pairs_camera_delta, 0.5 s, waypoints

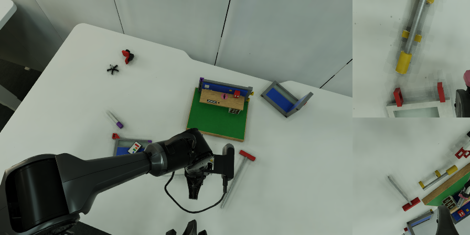R 49 273 541, 16 -39 91, -65 -73 -20, 32. L 59 152 640, 11 41 91, -13 91 -40, 10. Camera 733, 0 -40 -92

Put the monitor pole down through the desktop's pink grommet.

R: position x=+5 y=+0 z=+0 rotation rx=+0.0 ry=+1.3 rz=-0.5 grip=-1 | L: position x=+14 y=+49 z=-43 rotation rx=-10.6 ry=-9.0 rz=-20.7 grip=-10
